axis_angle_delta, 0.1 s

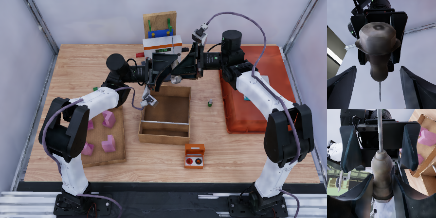R 364 -17 297, 7 99 -10, 37 -12 -92, 29. L 391 -12 311, -5 -99 9, 39 -11 -92, 66. Camera -164 10 947, 51 2 -86, 1 -100 -1

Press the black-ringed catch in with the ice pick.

right position: 0.0 0.0 0.0; rotation: 0.31 -0.95 0.08 0.1; gripper: 0.0
left position: 0.0 0.0 -0.1; rotation: 0.80 0.23 -0.55 0.4; gripper: 6.7
